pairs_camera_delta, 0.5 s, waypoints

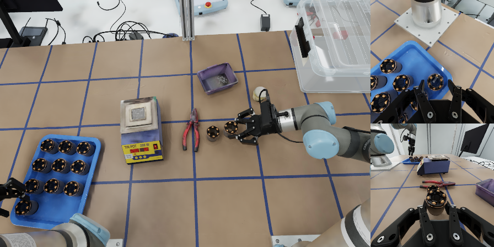R 171 26 790, -85 19 48, 3 -91 41, 50. L -563 279 704, 28 64 71, -77 59 -22, 70. Camera 793, -6 -41 -91

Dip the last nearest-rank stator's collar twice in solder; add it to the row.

R: position x=+2 y=+13 z=+28 rotation rx=-0.1 ry=-0.1 rz=+0.0 grip=-40 | L: position x=+4 y=+8 z=+16 rotation rx=-0.1 ry=+0.2 rz=-0.1 grip=+1
